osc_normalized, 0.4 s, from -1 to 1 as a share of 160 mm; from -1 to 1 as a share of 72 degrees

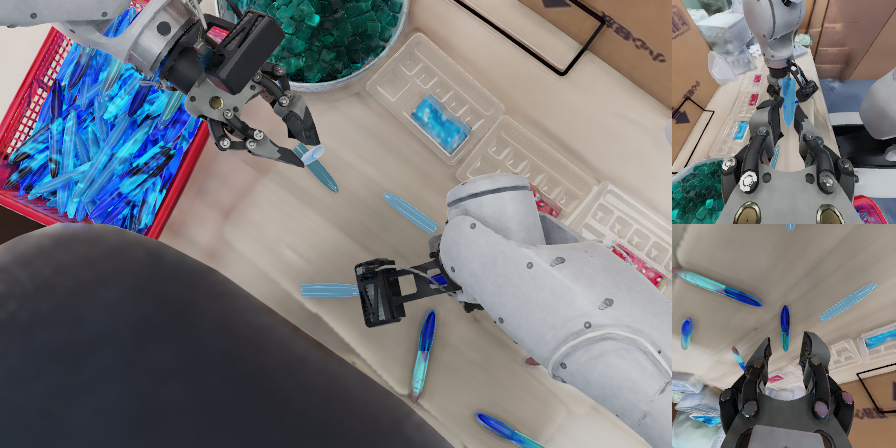R 362 -63 57, 0 0 -100, 67 74 0, 41. L 334 133 243, 0 -97 -25, -100 -1 1, 13. Camera 193 -13 972, 14 10 -98, 60 -80 0

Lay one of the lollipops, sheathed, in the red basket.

[-0.004, 0.003, -0.059, 0.001, 0.003, 0.000, 0.30, 0.000, 0.000, 0.000, 0.000, 0.000, 0.000, 1.00]
